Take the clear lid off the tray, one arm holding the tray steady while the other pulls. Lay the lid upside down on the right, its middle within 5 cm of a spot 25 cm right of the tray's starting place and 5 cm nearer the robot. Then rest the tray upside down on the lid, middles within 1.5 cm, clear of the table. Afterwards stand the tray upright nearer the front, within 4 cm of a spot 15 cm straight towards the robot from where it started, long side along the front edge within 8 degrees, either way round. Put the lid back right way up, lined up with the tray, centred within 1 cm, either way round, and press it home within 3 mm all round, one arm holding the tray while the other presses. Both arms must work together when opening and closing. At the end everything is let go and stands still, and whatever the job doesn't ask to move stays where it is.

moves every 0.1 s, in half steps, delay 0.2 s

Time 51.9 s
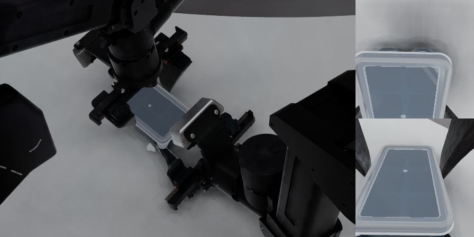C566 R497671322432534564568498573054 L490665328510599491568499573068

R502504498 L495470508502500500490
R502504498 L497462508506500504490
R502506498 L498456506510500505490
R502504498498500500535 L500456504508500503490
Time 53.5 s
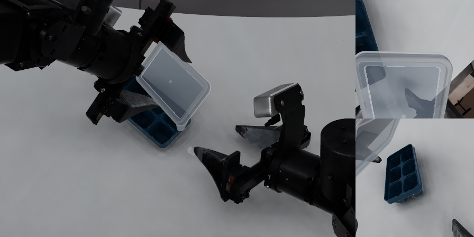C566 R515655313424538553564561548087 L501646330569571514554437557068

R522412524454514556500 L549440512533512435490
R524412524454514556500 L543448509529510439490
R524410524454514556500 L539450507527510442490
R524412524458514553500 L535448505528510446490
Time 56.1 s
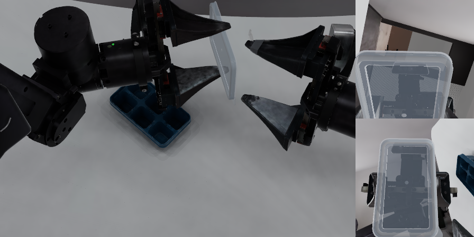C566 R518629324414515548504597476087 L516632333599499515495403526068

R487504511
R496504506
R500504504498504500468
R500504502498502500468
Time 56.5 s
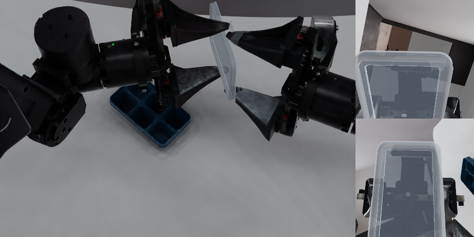C566 R515629326414515548504597476087 L516632333599499515495403526068

R500502500498502500481
R498500502500502500488
R498500502500502500488
R498500500500500500488
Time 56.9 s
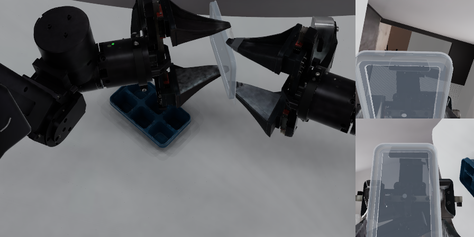C566 R515630326414516549504597476068 L516631333599499515495403525068

R500498500 L500502500500500502520
L500502500498500502520
R522502504502500498490 L482502495498500502514
R544504504 L461498495500498502500
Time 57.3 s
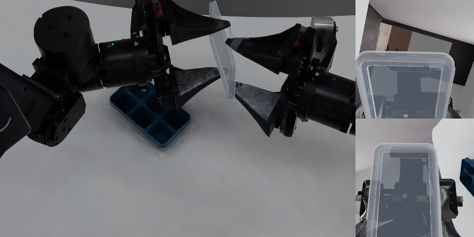C566 R515630326414516549504597476068 L516633333599500515496404526085

R560520493510494475490 L450502498497494516500
R560536477517490457490 L450508502492492531500
R553554462521484438490 L462518503487490543500
R549564454523482430490 L470532504482488552500
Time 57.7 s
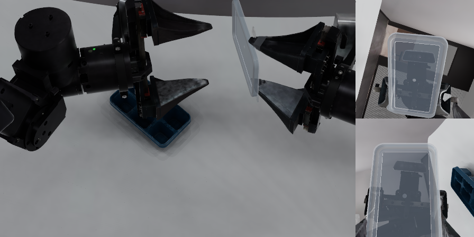C566 R525632326417524550517597482068 L508633331598510517505405530087

R550568452526480426490 L472538502481488558500
R554570454528480424490 L470540502479488560500
R554570452528482424490 L466542501477486564500
R556566453528482424490 L462544499475484568500
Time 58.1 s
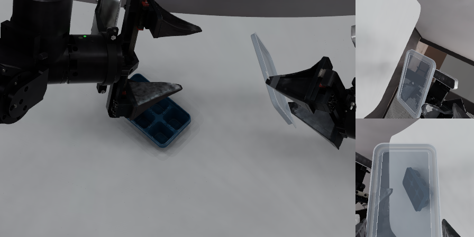C566 R534643318429551548559581501068 L503638332587544521533415542087

R557564455528482424490 L459542495474484572500
R555562456526482424490 L455542494474484572500
R555560458526482424490 L453546492472484572500
R555554464528482426490 L449548490470484575500
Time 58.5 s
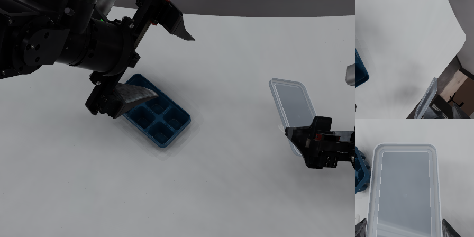C566 R545655309454572552588543519068 L498644333558579519559443557087

R544556474523486442490 L449542490471482570500
R531558484517490459490 L449538486473482566500
R516546495510494479490 L457528487478486554500
R506532502505496492490 L463518489483490541500
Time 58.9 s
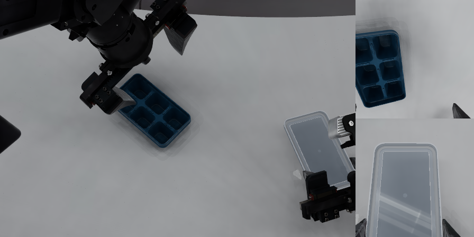C566 R553667303478577559595504531068 L492651332519598507570481569087

R502516502 L475508492490492525500
R502508498 L481504493495494512500
R502504496 L490500497498498506500
R502506494 L492500499
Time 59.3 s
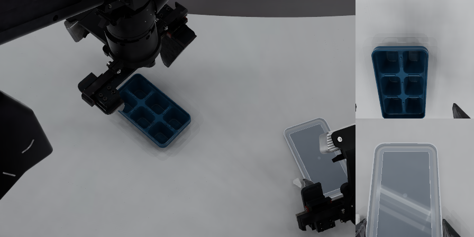C566 R553670304480576562595499532068 L488654331502600501569498572087

R501506492498500500521 L492498499
R503504492498500500521 L492498499
R508482477498500500514 L494500498
R511462465 L496500500
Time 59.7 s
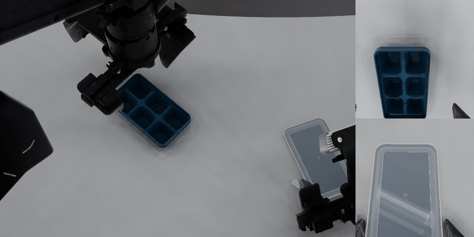C566 R553670304480576562595499532086 L488654331501600501569499572087

R511458457
R510464453494498500500
R505484465492498501500
R500504478492496501500
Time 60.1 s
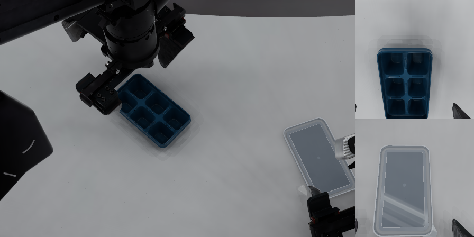C566 R556661298480574564595498531087 L488654331500600501569499572087

R497508488494498500500
R498504494
R498504494
R498504494
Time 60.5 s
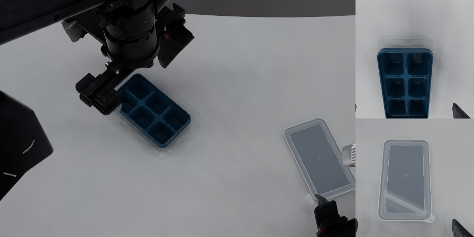C566 R556661296480576562595499532087 L488654331500600501569499572087

R500502496
hold
hold
hold
hold
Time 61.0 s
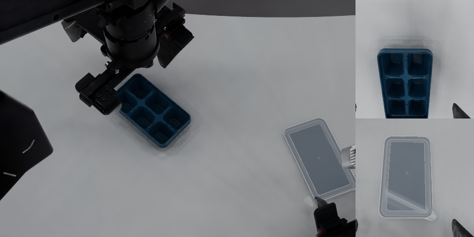C566 R556661296480577561595499532087 L488654331500600501569499572087

L500522500
L498542498
L498554498
L500552502
L502540504
